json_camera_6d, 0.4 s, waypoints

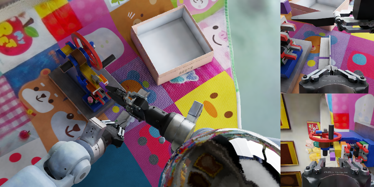R -81 -6 1029, -84 -47 28, 5 43 90, 34. L -44 87 1157, 42 -25 87, 81 54 -23, 3. Camera 1113, 0 -39 -92
{"right": {"position": [-0.081, -0.006, 1.029], "rotation": [0.541, -0.769, 0.340, 0.053, 0.434, 0.899], "gripper": 0.034}, "left": {"position": [-0.044, 0.087, 1.157], "rotation": [0.417, -0.801, -0.430, 0.806, 0.544, -0.231], "gripper": 0.003}}

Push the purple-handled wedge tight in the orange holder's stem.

{"right": {"position": [-0.091, -0.013, 1.034], "rotation": [0.530, -0.773, 0.349, 0.045, 0.436, 0.899], "gripper": 0.035}, "left": {"position": [-0.044, 0.087, 1.157], "rotation": [0.411, -0.801, -0.435, 0.806, 0.542, -0.238], "gripper": 0.000}}
